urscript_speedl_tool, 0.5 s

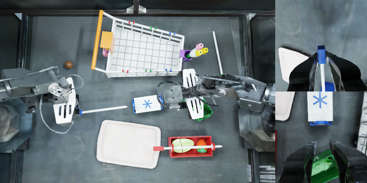R 132 770 81, -45 89 -7, -15 0 99, 23. L -199 786 35, 5 94 -33, -12 33 94, 13. Camera 862, 1 99 14, 100 -1 0

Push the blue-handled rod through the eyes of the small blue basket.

speedl(in_tool([0.002, 0.001, 0.011, -0.01, 0.01, -0.01]), a=5) # right
rq_move(164) # right
speedl(in_tool([-0.012, 0.000, -0.002, 0.00, -0.01, 0.01]), a=5) # left
rq_move(255) # left
